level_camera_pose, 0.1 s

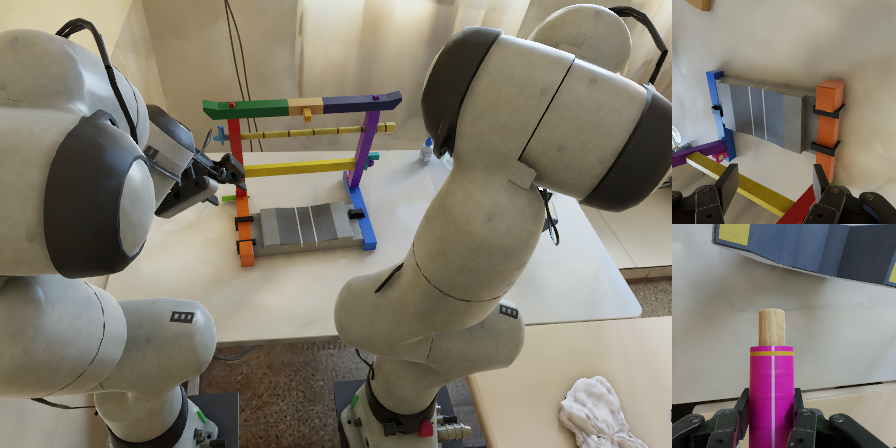R 433 739 680, 22 96 -17, 97 -20 13, 36. L -173 705 711, 44 83 35, -84 52 -16, 66. Camera 922, 5 74 67, 100 -7 0
R608685420522596483597480513036 L457676428544583535416552484066

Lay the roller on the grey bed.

R601682420527595487596474508000 L457676428544583535416551484066
